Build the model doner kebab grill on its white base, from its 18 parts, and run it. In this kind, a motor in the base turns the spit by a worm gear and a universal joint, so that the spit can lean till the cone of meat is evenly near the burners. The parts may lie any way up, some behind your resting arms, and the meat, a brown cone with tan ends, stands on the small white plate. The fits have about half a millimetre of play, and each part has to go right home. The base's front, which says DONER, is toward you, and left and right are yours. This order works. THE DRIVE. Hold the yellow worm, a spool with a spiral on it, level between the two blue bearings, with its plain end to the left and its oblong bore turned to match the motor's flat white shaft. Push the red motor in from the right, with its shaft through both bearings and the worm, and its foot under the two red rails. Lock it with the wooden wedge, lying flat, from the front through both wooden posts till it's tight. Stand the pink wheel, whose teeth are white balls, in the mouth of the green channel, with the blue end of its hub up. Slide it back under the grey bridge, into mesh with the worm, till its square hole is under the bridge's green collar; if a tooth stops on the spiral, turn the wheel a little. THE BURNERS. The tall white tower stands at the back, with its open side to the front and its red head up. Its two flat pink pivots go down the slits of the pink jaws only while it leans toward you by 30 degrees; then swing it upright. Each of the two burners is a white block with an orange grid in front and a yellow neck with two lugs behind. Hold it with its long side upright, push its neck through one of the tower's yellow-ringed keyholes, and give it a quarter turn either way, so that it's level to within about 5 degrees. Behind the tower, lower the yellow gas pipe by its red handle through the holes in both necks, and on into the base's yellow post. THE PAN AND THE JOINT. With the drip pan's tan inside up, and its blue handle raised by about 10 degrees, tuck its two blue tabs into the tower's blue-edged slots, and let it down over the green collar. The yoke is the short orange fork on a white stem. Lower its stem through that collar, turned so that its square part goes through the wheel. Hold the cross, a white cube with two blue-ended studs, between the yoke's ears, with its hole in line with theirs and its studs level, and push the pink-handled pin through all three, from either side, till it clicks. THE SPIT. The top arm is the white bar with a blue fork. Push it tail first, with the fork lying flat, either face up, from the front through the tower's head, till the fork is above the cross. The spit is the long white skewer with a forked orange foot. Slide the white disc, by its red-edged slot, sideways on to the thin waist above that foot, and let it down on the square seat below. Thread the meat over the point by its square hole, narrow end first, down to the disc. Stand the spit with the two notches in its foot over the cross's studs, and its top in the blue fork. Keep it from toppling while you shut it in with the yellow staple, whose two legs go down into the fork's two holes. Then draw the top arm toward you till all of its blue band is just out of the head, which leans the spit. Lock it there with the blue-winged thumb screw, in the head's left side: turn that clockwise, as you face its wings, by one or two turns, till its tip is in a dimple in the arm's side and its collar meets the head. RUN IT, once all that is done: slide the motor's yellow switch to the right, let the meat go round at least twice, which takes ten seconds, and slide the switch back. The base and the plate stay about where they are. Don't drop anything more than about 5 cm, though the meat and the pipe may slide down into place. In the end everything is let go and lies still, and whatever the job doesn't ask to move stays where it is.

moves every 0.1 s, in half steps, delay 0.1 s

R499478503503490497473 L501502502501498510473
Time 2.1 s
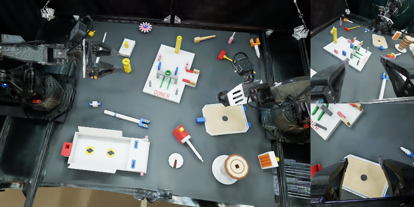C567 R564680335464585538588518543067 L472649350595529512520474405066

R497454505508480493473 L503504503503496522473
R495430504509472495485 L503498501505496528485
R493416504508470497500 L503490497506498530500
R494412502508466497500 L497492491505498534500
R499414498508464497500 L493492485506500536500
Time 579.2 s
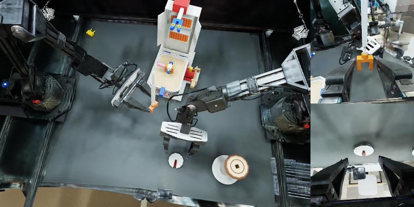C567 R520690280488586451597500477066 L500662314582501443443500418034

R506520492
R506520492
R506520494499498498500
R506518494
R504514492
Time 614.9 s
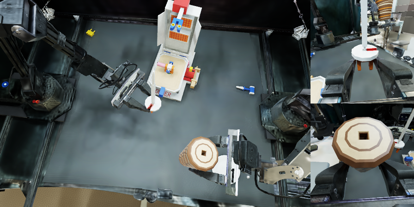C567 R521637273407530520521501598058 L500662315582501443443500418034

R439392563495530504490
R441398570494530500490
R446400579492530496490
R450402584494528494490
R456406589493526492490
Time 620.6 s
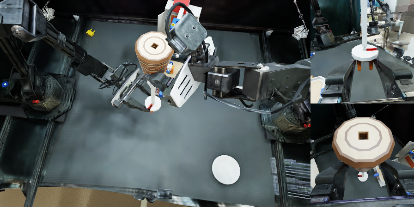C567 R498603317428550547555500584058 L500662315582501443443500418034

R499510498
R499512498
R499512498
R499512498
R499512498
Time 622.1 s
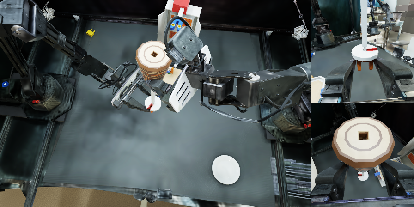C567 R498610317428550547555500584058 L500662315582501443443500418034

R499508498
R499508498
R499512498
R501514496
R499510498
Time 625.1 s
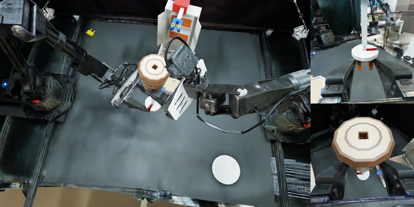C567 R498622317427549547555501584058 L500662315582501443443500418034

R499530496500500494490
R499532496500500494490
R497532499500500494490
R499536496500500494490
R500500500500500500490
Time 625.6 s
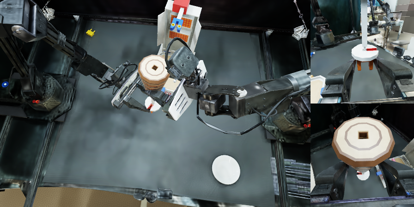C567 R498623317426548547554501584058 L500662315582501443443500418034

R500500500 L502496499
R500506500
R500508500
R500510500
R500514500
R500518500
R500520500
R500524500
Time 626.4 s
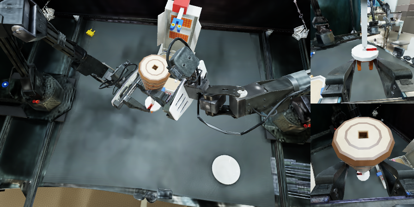C567 R498623318425547547554501584058 L500662315582501443443500418034

R499530496
R499534498
R499536498500500494490
R499538498500500494490
R499542498499502492490
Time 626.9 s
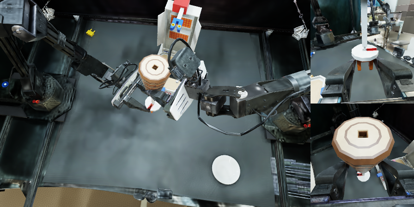C567 R498623318424546547554502584058 L500662315582501443443499418034

R499542498499502492490
R499544496499502492490
R499550498499502492490
R500500500500500500490
R500500500
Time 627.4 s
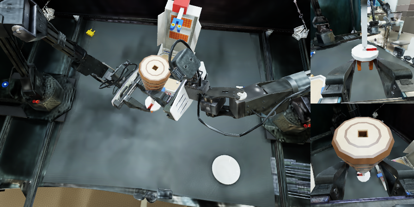C567 R498624318424545547554502584057 L500662315582501443443499418034

R500504500
R499506498 L497500497
R499506498
R500510500
R499516498
R500518500
R499520498
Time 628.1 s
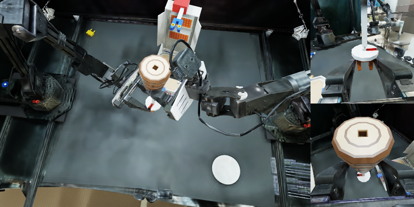C567 R498624318424544547553502585057 L500662315582501443443500418034

R499526498
R499530498
R499536498
R500536500500502494490
R499538498500502494490
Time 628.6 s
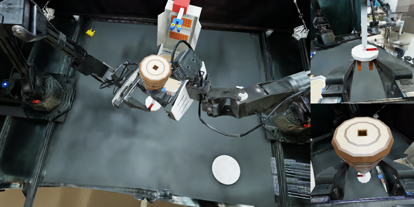C567 R498624318423543547553503585057 L500662315582501443443500418034

R499542498499502492490
R499546498499502492490
R499546498499502492490
R499550498499502490490
R500500500500500500490
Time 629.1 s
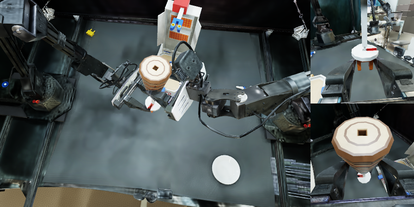C567 R498624318422542547553504585057 L500663315582502443443499418034

R500500500
R500504500
R499508498
R499510498
R499498498
R499486498500500500490
R497484499
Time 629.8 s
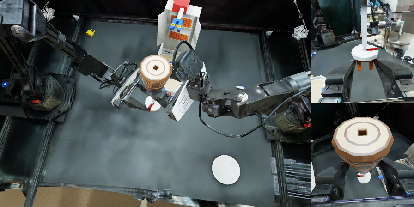C567 R498624318422541547553504585057 L500662315582501443443500418034

R497484499
R498480501
R498480501 L501504502
R500482500 L501506502
R498486501500500500490 L501506502
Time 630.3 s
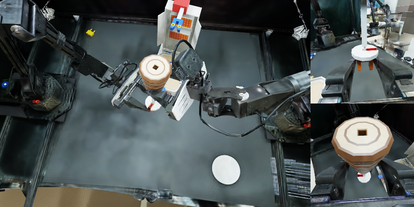C567 R498623318422543546553504585057 L500661315582500443443500418034

R497486499 L501506502
R498488501 L501506502
R498488501 L498506501
R496488501 L498506501
R496488501 L498504501
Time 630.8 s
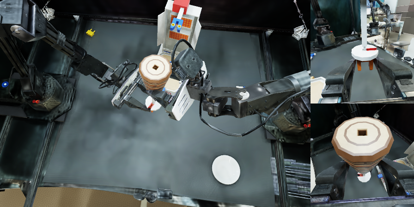C567 R499623318423543546553503585057 L500661315582500443443500418034

R498488501 L498504501
R496490501 L498506501
R499494503 L498506501
R498496501 L498506501
R500496500 L498506501
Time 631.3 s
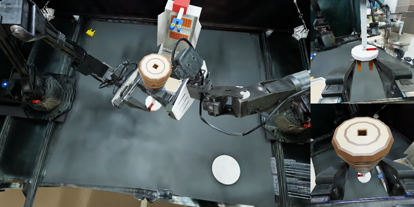C567 R499622318423543546553503585057 L500661315582500443443500418034

L498506501
hold
L501506502
hold
hold
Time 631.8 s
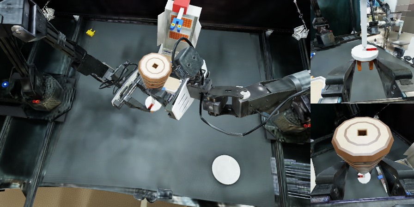C567 R498621318422542546552503585057 L500662315582501443443500418034

R501504502
hold
L501496502
R501504502 L501496502
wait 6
R501504497
R503510495503500497490
R503510495
R503510495
R502510493
R503510495
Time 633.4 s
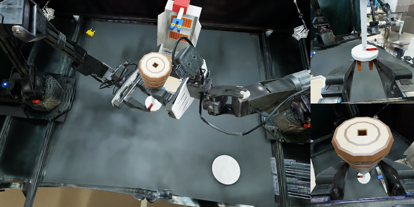C567 R498621318422542547553503585057 L500662315582501443443500418034

R502512493
R501510491
R503510495
R501508496
R501508496
R501508497
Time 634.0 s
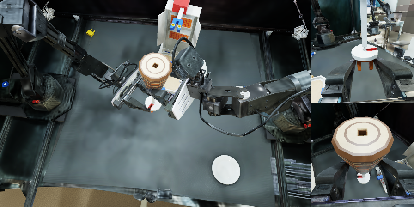C567 R498621318422542547553502585057 L500662315582501443443500418034

R501508497
R499506496
hold
R499504498
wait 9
R500504500
R500508500
R499514498
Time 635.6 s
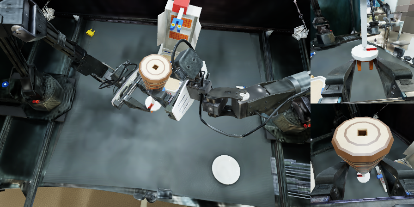C567 R499622318423543547553502585057 L500662315582501443443500418034

R500512500
R501514502
R500514500
R501516502
R500514500
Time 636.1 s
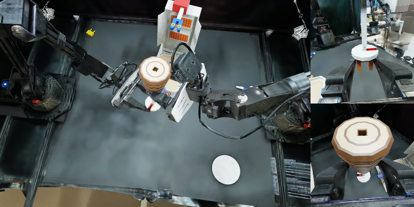C567 R499625317423543547553502585057 L500662315582501443443500418034

R500514500
R500514500
R500514500
R501514502
R500514500
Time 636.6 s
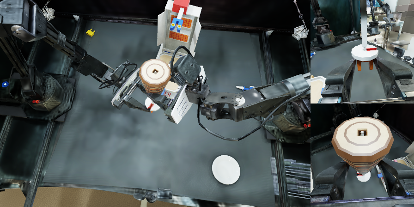C567 R499627317423543547553502585057 L500662315582501443443500418034

R501514502
R501516502
R501514502
R500514500
R501516502
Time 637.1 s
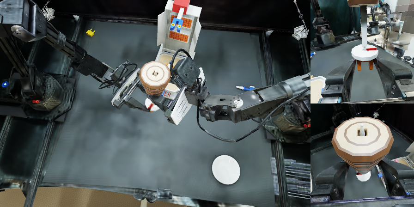C567 R499629317423543547553502585057 L500662315582501443443500418034

R501518502
R502514499
R500514500501498502490
R501514502
R500514500
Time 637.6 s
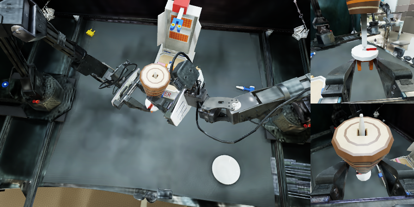C567 R498632317422542547552502585057 L500662315582501443443500418034

R501514502
R501516502
R501514502
R501512502
R500514500
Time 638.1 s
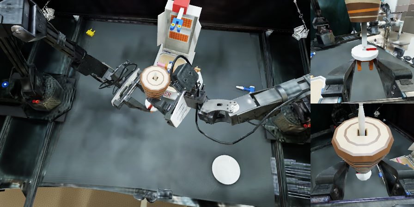C567 R498635317422542547552502585057 L500662315582501443443500418034

R501514502
R500514500
R501516502
R501512502
R503512501
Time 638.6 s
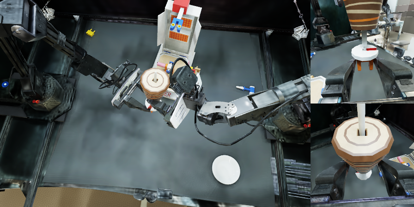C567 R498637317422542547552502585057 L500662315582501443443500418034

R503512501
R503516501
R500516500
R500516500
R500514500
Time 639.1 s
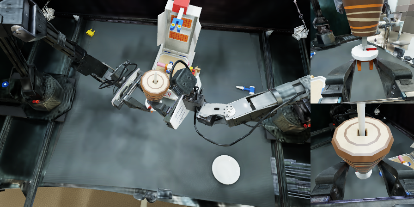C567 R498639317422542547552502585057 L500662315582501443443500418034

R503514501
R503512501
R500512500
R501514497
R501516502
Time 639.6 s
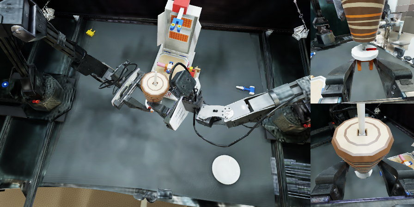C567 R498642317422542547552502585057 L500662315582501443443500418034

R503514501
R503514501
R502514499
R502516499
R502514499501500502490
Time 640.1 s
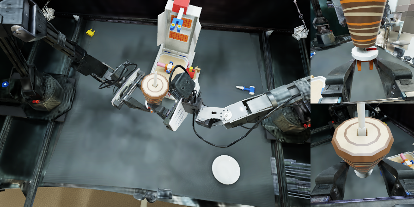C567 R498644317422542547552502585057 L500662315582501443443500418034

R502514499
R502512499
R503514501
R503516503
R501510502
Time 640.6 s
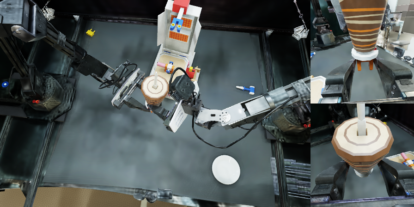C567 R498646317421541547552502585057 L500662315582501443443500418034

R503506501
R503502501
hold
R503502501500502500514
R503504501499500498510
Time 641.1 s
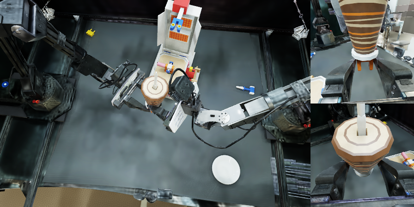C567 R498647317422541547552502585057 L500662315582501443443500418034

R502502499500500500509
hold
hold
hold
hold
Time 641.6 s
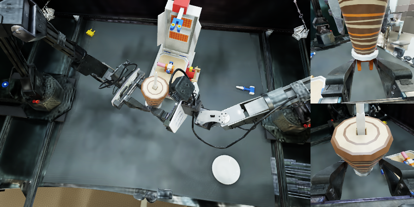C567 R498647317422541547552502585066 L500662315582501443443500418034

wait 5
R529480486 L492474520500496494490
R558460472 L484444539502490487490
R573460461501496496500 L475430553503486482490
R576478462501492489500 L474430559503482482490
R566496470500492487500 L475442551501486485490
R567506473501490483500 L490456558501484489490
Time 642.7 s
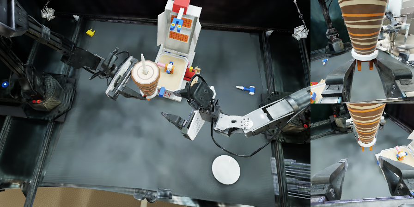C567 R511644311422544545549498587066 L497650323586493449449508414034

R571512474502488480500 L503472566500484494490
R569514473502488480500 L510480568499484496490
R570518481501488478500 L528500564497488499490
R573520490501490477500 L545516559497492503490
R572522495499490477500 L553532556496492506490
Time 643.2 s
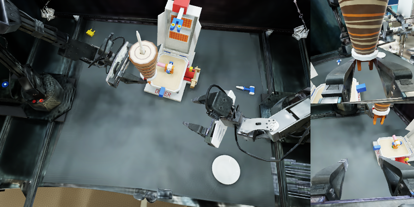C567 R526647305426555540541489591066 L498647335590490457458510410034

R570518514496496476500 L553540556494494508490
R566516535496500476500 L553546558494494508490
R560512547497504478500 L550544555494494508490
R556510559493510479500 L544542555496494506490
R554506566489512480500 L541544558496496506490
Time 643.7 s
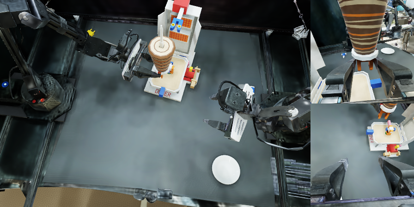C567 R541650310436567537535483592066 L509656345592494461461504408034

R548506562490512482500 L535540556496496506490
R551502559489512485500 L530526559
R557500557487512485500 L526516559
R556500553485512488500 L520512559
R555500545484510491500 L512502542
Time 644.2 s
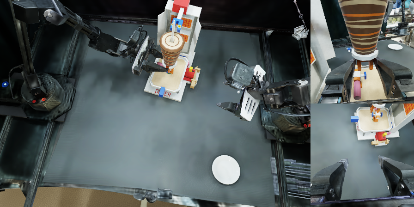C567 R553649323447577536540485591066 L515664356593497462462501407034

R551500532485506492500 L508496523
R544500525485504494500 L505494509
R537502521487504494500 L504492507
R521504512491504497500 L503494508
R517502507491502499500 L504494505
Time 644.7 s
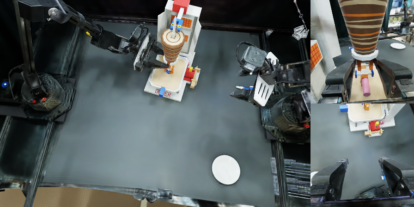C567 R563648329452583530542492590066 L516664359593497463463501407034

R516500503491500499500 L502496506
R515500508493500498500 L501498504
R515504506493500498500 L501498504
R512504504493500498500
R509502503494500500500
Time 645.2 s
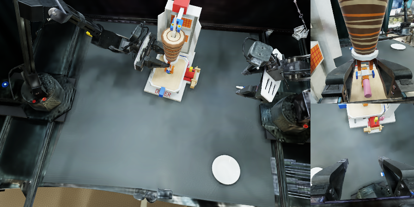C567 R567648330452584526542496591066 L516664360593496463463501407034

R508500504
R508500504496502499500
R503502503
R499504503
R496504501
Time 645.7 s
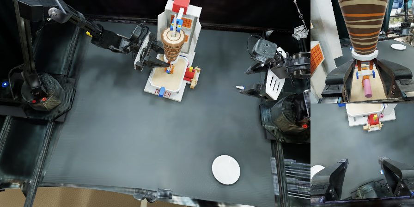C567 R569647330452584524542498591066 L516664360593496463463501407034

R496504501
R497504503
R496504501
R494504502
R496504501
hold
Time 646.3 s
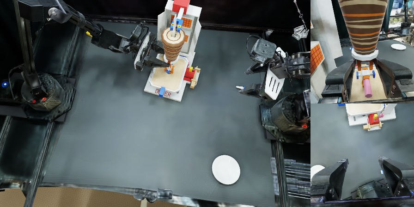C567 R569648331453585524542499591066 L516664360593496463463501407034

hold
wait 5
L498506501
L496512501501498502490
L498512501
L497510499
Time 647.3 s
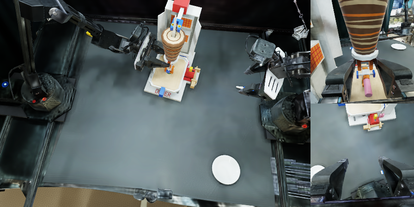C567 R569648331453585523542499591066 L516664360593496463463501407034

L497508499
L497508499
L496506499
L497506497
L497504499
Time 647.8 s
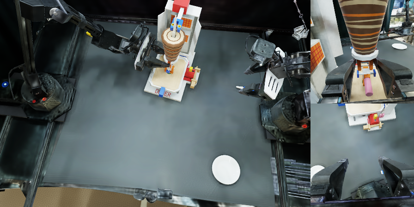C567 R569648331453585523542499591066 L516665360593496464464501407034

L499502498
hold
hold
hold
hold
L499504498
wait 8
L499504498
L499508498
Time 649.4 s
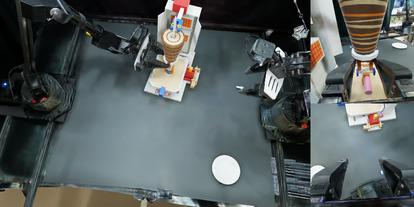C567 R569648331453585523542499591066 L516666360593497464464501407034

L500508500
L500508500
L500508500
L500510500501502502490
L502508499
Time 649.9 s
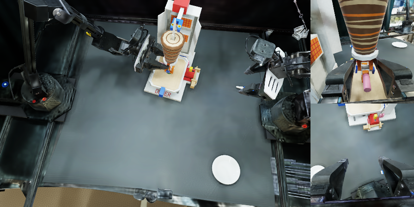C567 R569648331453585523542499591066 L516668360593497464464501407034

L501508502
L503508501
L503510503
L503514501
L503518503
